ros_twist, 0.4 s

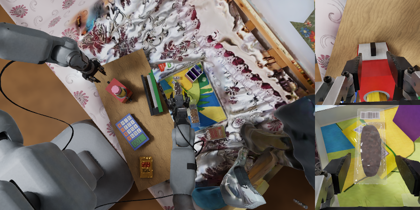R 585 -5 59, 42 51 -75, 82 -57 7, 62. L 340 267 198, 7 -30 -95, 98 21 0, 34. Camera 438 -45 1390, 2 5 -100, 78 -63 -1

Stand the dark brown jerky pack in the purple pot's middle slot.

right_twist: {linear: {x: 0.006, y: 0.007, z: -0.010}, angular: {x: 0.00, y: 0.00, z: 0.00}}
right_gripper: {position: 0.062}
left_twist: {linear: {x: 0.000, y: 0.000, z: 0.000}, angular: {x: 0.00, y: 0.00, z: 0.00}}
left_gripper: {position: 0.034}
